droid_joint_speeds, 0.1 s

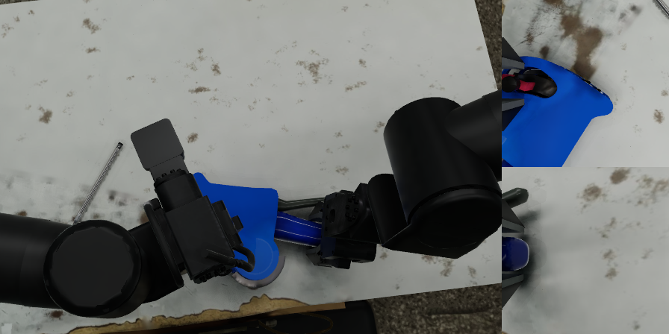R joints -95 -39 123 -133 82 -46 28, 231 -84 22, 5 25 -97, -97 23 1, 42. L joints -76 43 -109 -144 150 -33 84, 230 68 72, 0 0 -100, 31 -95 0, 31. Camera 156 22 758, 24 -3 -97, -13 -99 0

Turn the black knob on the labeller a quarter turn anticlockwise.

[-0.13, -0.09, -0.04, -0.12, -0.11, -0.06, 0.01, 0.60, -0.08, 0.02, 0.11, -0.13, 0.11, -0.03, 0.12, 0.70]
